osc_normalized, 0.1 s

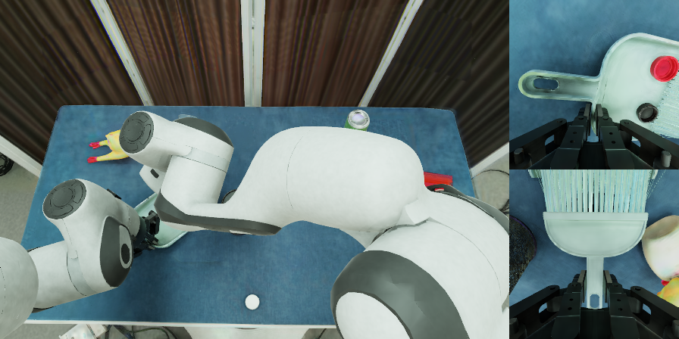R 545 107 69, 21 -20 -96, 70 72 0, 19. L 365 232 37, -2 -12 -99, 84 -54 5, 6. Camera 221 -31 873, 38 3 -93, 4 -100 -1

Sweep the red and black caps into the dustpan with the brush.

[0.037, -0.038, 0.034, 0.000, 0.000, 0.000, 1.00, 0.000, 0.006, 0.013, 0.002, -0.006, 0.002, 1.00]
